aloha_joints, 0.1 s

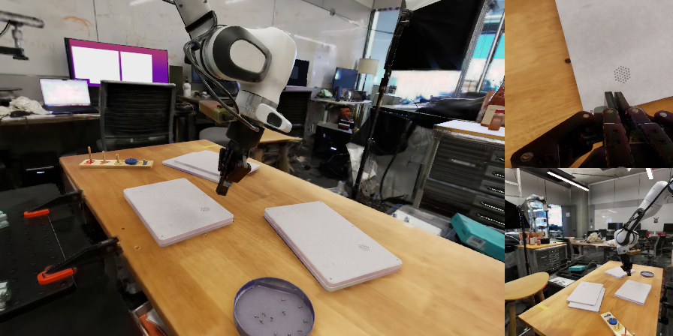R joints -7 22 -8 -125 5 128 1, 451 -117 79, -32 10 -94, 33 94 -1, 2. Camera 107 -541 333, 67 66 -34, 72 -69 8
[-0.121, 0.392, -0.141, -2.182, 0.094, 2.241, 0.011, 0.02]

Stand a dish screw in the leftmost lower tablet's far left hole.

[-0.039, 0.467, -0.069, -2.052, -0.032, 2.129, -0.121, 0.00]
